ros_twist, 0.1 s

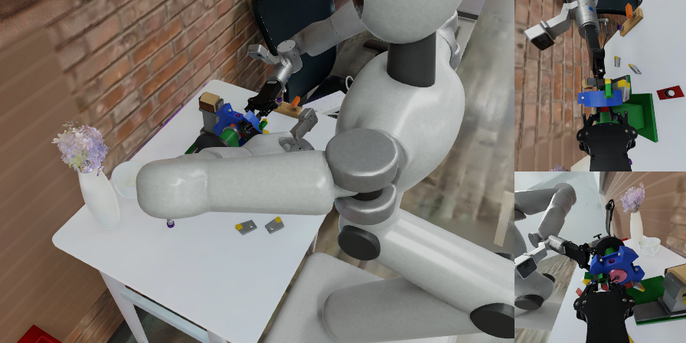R 386 -125 174, -5 99 -15, 95 0 -31, 20. L 373 -53 172, 76 -49 -42, -49 -1 -87, 20. Camera -76 710 983, 32 -60 -73, -88 -47 0

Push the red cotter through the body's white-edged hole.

right_twist: {linear: {x: 0.000, y: 0.000, z: 0.000}, angular: {x: -0.01, y: 0.71, z: 0.00}}
right_gripper: {position: 0.000}
left_twist: {linear: {x: 0.000, y: 0.000, z: 0.000}, angular: {x: 0.00, y: 0.00, z: 0.00}}
left_gripper: {position: 0.015}
